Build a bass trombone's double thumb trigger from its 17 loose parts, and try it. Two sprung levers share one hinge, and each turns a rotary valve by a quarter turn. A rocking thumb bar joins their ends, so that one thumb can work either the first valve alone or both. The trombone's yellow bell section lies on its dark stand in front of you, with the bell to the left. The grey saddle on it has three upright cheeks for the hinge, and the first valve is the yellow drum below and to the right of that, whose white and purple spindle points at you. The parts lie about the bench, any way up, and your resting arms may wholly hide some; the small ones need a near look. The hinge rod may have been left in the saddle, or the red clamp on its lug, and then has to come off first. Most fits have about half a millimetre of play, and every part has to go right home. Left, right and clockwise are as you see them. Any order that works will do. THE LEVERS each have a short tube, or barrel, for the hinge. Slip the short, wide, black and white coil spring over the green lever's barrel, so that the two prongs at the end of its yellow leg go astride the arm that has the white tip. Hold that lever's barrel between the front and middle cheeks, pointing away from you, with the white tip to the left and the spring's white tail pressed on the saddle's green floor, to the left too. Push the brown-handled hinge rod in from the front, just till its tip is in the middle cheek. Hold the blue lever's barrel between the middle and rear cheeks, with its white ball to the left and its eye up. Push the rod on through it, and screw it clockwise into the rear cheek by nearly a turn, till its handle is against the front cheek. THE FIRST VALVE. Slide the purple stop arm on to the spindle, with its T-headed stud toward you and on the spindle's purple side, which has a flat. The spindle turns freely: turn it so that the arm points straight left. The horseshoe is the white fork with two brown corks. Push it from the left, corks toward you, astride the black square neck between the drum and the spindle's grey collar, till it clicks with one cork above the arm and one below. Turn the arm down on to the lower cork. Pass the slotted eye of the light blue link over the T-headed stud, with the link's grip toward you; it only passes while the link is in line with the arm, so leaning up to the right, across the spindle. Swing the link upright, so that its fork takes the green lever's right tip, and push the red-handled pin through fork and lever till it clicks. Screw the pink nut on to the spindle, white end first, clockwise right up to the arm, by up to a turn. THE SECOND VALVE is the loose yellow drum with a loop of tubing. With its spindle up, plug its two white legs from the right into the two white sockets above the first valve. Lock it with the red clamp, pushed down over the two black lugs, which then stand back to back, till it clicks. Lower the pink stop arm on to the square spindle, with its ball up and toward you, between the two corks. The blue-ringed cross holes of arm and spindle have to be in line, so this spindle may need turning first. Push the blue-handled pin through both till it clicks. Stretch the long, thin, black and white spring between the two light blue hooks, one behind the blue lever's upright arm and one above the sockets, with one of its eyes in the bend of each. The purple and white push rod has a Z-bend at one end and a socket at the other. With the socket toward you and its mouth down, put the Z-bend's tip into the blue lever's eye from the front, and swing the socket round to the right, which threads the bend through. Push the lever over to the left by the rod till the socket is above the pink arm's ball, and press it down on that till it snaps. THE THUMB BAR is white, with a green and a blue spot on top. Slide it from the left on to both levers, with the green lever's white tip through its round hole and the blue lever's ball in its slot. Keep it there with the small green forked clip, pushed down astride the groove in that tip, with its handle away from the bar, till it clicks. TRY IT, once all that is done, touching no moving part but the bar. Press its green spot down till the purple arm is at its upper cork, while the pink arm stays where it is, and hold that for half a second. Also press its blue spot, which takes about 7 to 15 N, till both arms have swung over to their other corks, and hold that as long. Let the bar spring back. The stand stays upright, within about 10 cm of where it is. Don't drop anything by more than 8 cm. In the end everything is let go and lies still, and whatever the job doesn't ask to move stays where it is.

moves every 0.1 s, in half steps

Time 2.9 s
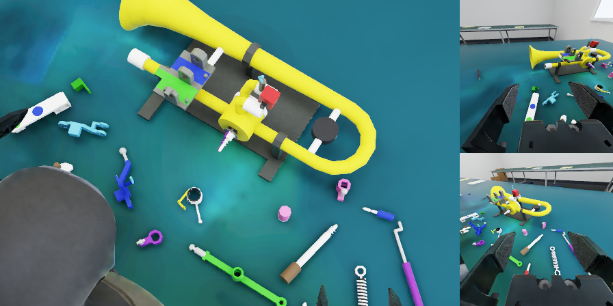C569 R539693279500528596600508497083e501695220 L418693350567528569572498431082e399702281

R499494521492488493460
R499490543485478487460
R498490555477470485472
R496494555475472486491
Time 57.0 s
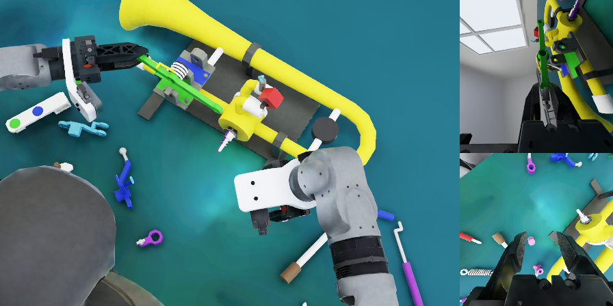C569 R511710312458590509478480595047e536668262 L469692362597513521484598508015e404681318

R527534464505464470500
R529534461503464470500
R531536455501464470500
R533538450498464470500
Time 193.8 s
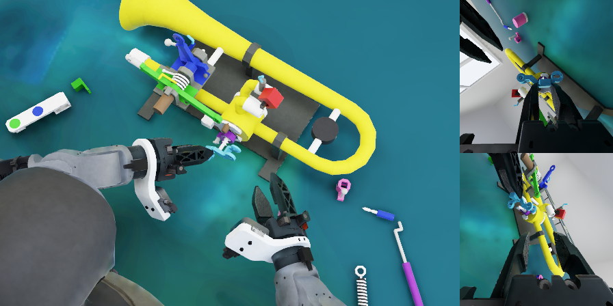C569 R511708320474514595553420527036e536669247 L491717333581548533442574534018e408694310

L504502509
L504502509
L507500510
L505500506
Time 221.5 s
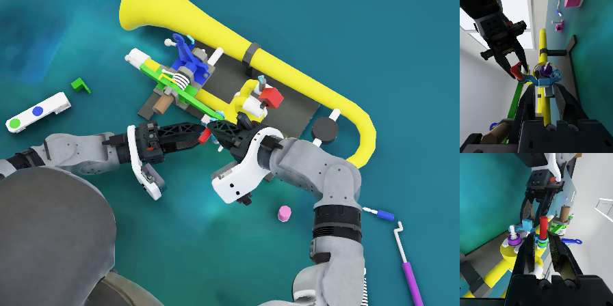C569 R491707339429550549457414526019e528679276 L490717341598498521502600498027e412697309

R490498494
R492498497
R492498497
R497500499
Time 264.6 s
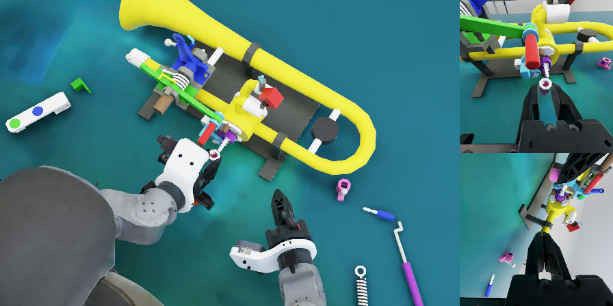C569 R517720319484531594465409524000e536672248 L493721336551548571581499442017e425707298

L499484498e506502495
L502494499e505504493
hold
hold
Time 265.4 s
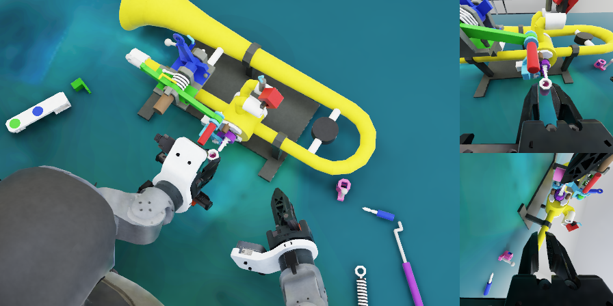C569 R517718319482531593463410523019e536670247 L492719335553547570580497441017e423707297

R465438493508472489524 L487476469491518478490
R455436491509468491506 L488472463487522475490
R453432490511464490500 L487468460487524473490
R462442492509470491500 L487474466488518477490
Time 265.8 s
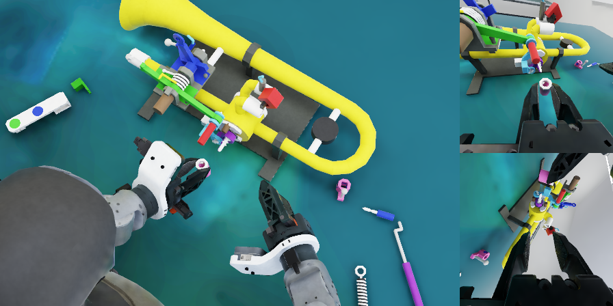C569 R512706317468528590454412512033e536660245 L489715329567543560571483432017e414706295

R455444491509466491500 L489470465487520475490
R454438489510462488500 L488468463486524471490
R464454491508470489500 L489476474489518479490
R463458489508470489500 L492470475489520474490
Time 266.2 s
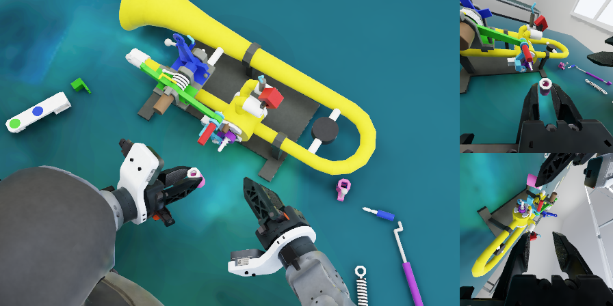C569 R506697315453527584448415498034e535654243 L487711324580537548559469426017e405703293

R458454488510464488500 L487468470486524471490
R453444486513458485500 L482464469484526468490
R449450483511456486500 L485458470485528465490
R451456482510456484500 L487458473485528465490
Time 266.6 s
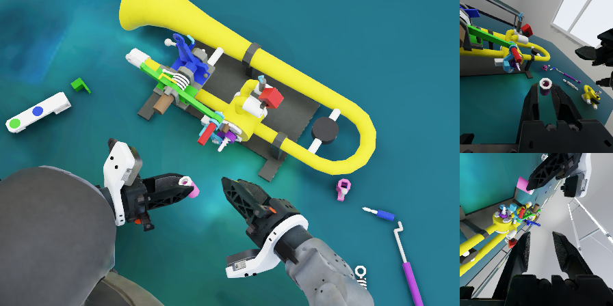C569 R498688313436526573444420479034e535650242 L485705318592524531540453421017e398699291

R453462481512456483500 L485458479483528466490
R458470483512458483500 L485460483483528466490
R459476485512458483500 L484462486483526466490
R459482485512458483500 L485464487481526467490
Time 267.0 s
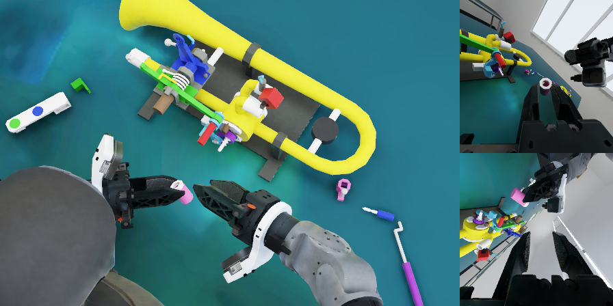C569 R490683310422527557445426461034e535649244 L483698315599509515517442420017e394696290

R462488486512458483500 L486466489481526467490
R479494493507474487500 L486466494482526469490
R493496499505490493500 L486464498482526469490
R502496504 L487464502482528469490
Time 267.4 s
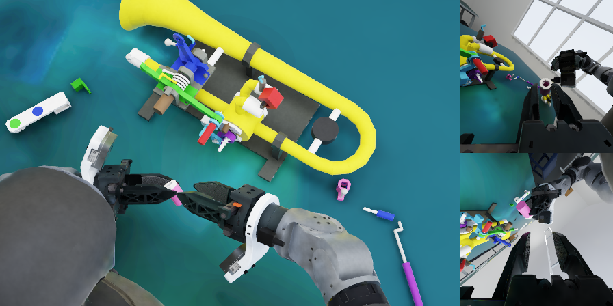C569 R485682307415531543449432448034e536651247 L481691312599486496488433427017e394695293

R503496505 L489466505482528469490
R503496505 L491472509481526471490
R503496505 L493476508483522475490
R502496504 L494482510484518481490
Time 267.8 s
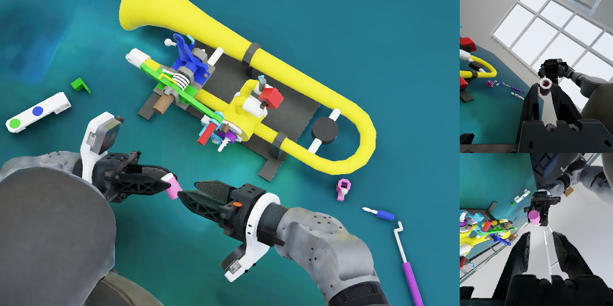C569 R485682307415531543448432447034e536651247 L481685313593469482465432436017e397696297

R502498504 L495490507489510487490
L495492507491508491490
L496488509491508491490
L496486511490510489490
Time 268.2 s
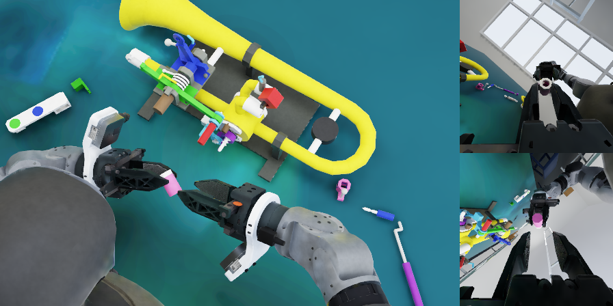C569 R485682308415531544448433447034e536651247 L480683313590462477456432441017e399697299

L496486509489510487490
L496488509489510487490
L496490509493506490490
L496494509496502496490
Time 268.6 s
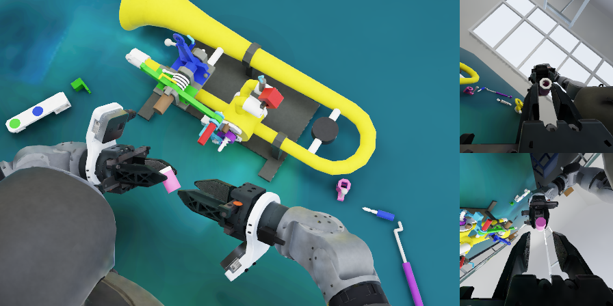C569 R485682308415531544448433447034e536651247 L480681314586456474449433446017e401697301

L497496508
L496498506
L496498506
L496498506
L497498508
L496498506
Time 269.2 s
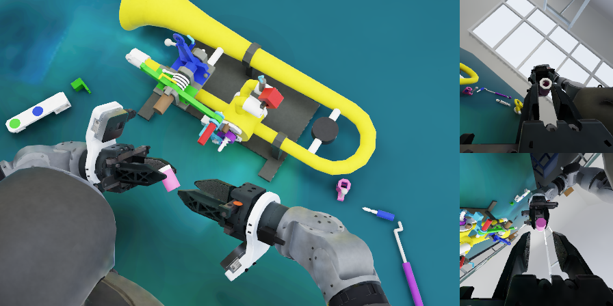C569 R485682308415531544448433447034e536651247 L480681314586455475449433446017e401697301

L497498504
hold
hold
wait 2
R489504505501502502500
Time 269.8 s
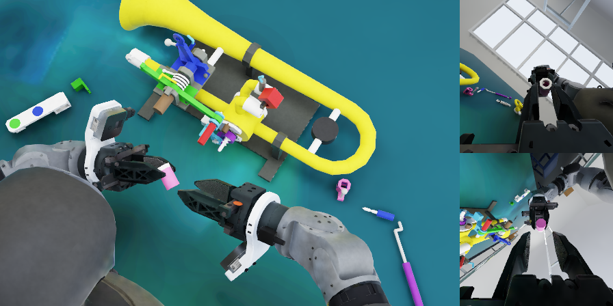C569 R485682308416531544448433447034e536651247 L480681315586455475449433446017e401697301

R481508507
R478508509502504504500
R480508505
R487506504
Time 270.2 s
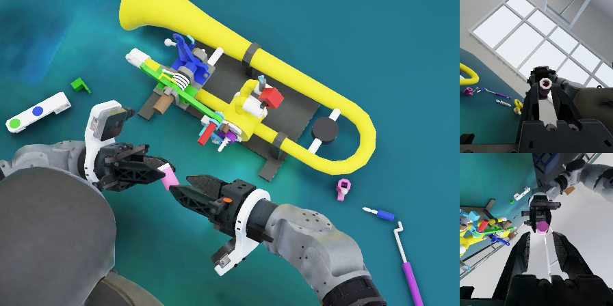C569 R482683310416530546447434446034e537653249 L480681315586455475449433446018e401697301

R488504504
R488504504
R486504503
R486504503
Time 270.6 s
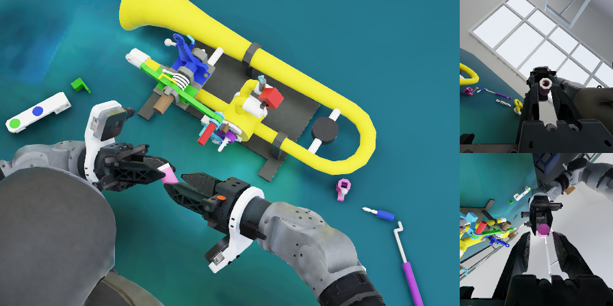C569 R480684311416530546447434447034e537655251 L480681315586455475449433446018e401697301

R487504504
R490502503
R496500500
R499500498497502504466
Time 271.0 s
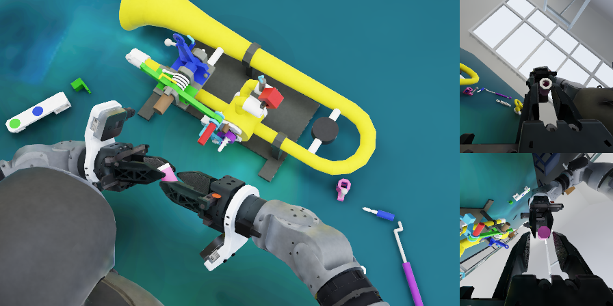C569 R479684311416529546448434447027e537656252 L480681315586455475449433446018e401697301

R498498496497502504466
R499500498499502503481
R500500500498502501483
R500502500498502501483
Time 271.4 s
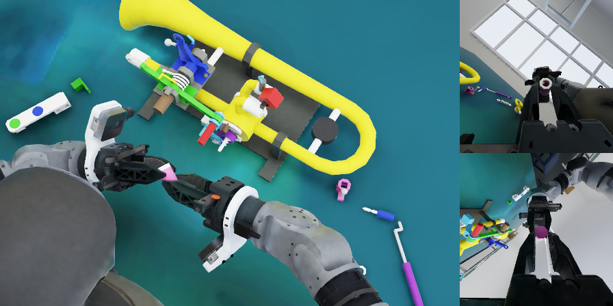C569 R479684311416529546448433447017e537655252 L480681315586455475450432446018e401697301

R500502500498502501484
hold
hold
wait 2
L500500500499500498514
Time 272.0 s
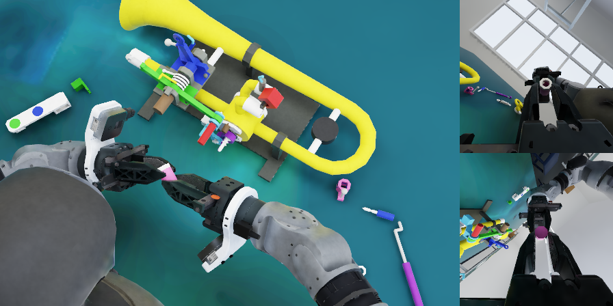C569 R478684311416528546448433447017e537655252 L480681315586455475449433446018e401697301

L500500500499500498510
L501500502500500500507
L504504503
L503504501
L501504502
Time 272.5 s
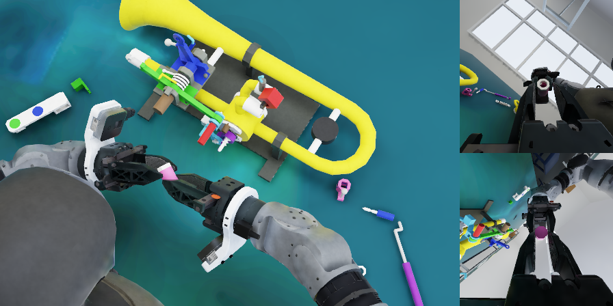C569 R479684311416529547448432448017e537655252 L480681315585454475448433447027e401697301

hold
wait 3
L484510504
L467520510
L464524536504494507500
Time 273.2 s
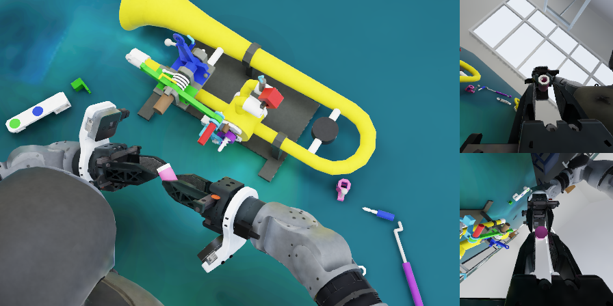C569 R479684311416529547448432448017e537655252 L476683316586455475449432447027e400696300

L471520559507486514500
L479518569513474507500
L484516566516466496500
R500498513485498496490 L486516565519458488500
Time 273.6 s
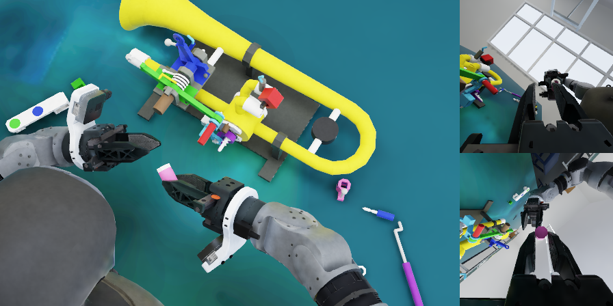C569 R478684311416530546448433448017e537655253 L473687327590459486460435436027e400696301

R498500528469498491490 L482520563520458486500
R497500535455500491490 L475524562519456484500
R501504533451500491490 L470528560516456483500
R502508530450500489490 L462532557510458484500
